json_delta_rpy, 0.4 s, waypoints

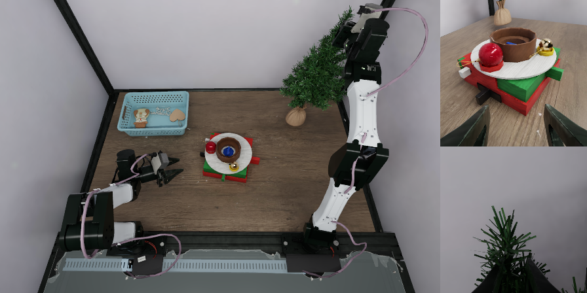R 583 -404 467, 100 -7 -4, -8 -97 -22, 19. L 259 166 124, 38 -90 -23, -92 -39 0, 43. Camera -168 -8 952, 52 2 -85, 0 -100 -2

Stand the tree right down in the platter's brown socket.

{"right": {"position": {"x": -21.2, "y": 21.2, "z": 45.2}, "rotation": {"roll": 0.2, "pitch": -4.6, "yaw": 1.7}, "grip": 0.00}, "left": {"position": {"x": -0.1, "y": 0.0, "z": -0.1}, "rotation": {"roll": 0.0, "pitch": 0.1, "yaw": 0.0}, "grip": 0.47}}
